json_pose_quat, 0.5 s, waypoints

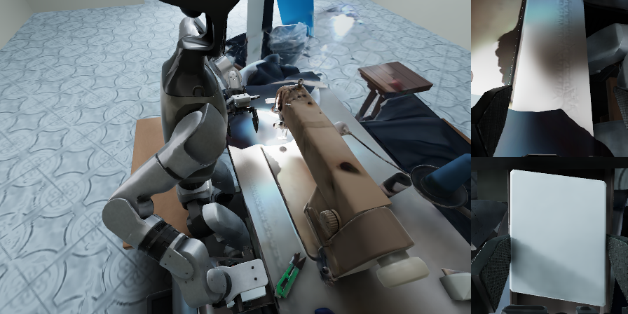R 25 -334 0, 47 2 -88, 0 -100 -2, 69. L 130 70 86, 2 -78 -62, -100 -4 1, 82. Camera -14 -414 587, 15 61 -78, 97 -24 0
{"right": {"position": [0.025, -0.334, 0.000], "rotation": [0.009, -0.970, 0.000, -0.243], "gripper": 0.069}, "left": {"position": [0.130, 0.070, 0.086], "rotation": [0.304, 0.649, -0.624, 0.311], "gripper": 0.082}}

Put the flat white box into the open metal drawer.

{"right": {"position": [0.024, -0.334, -0.004], "rotation": [0.009, -0.970, -0.001, -0.243], "gripper": 0.048}}
